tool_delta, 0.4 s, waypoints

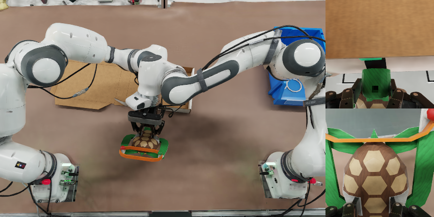R -72 894 209, -9 79 -61, -99 -1 13, 47. L -61 958 288, -10 47 -88, 99 0 -12, 50. Camera 1036, 0 93 36, 100 0 0

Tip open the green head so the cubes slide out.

R508500497500512500459 L495500501502499501460
